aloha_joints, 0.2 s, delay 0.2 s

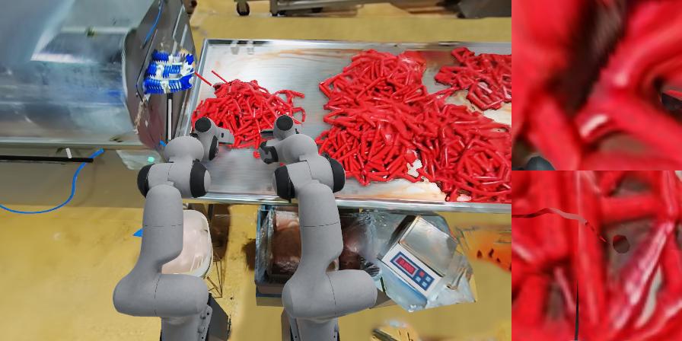R joints 7 61 -3 -81 -7 167 59, 784 -153 32, 43 -2 -90, -2 -100 1, 0. L joints -2 61 -3 -81 4 165 45, 775 176 15, 38 -4 -92, -11 -99 -1, 78. Camera -149 -47 1242, 52 2 -85, 0 -100 -2
[-0.027, 1.070, -0.051, -1.417, 0.077, 2.879, 0.792, 1.00, 0.129, 1.064, -0.045, -1.411, -0.129, 2.913, 1.034, 0.00]

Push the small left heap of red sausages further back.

[-0.035, 1.330, -0.078, -0.936, 0.074, 2.729, 0.826, 1.00, 0.072, 1.333, 0.003, -0.943, -0.119, 2.810, 0.960, 0.00]
